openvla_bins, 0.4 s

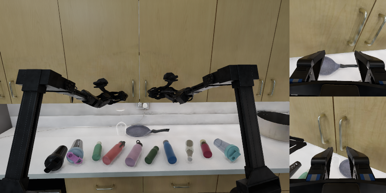R 38 -32 923, -57 -19 80, 82 -14 55, 30. L -141 0 936, 41 -16 90, 89 -13 -44, 68. Camera 627, 0 -97 -25

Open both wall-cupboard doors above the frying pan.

127 127 127 128 127 128 113 142 124 124 142 131 149 255
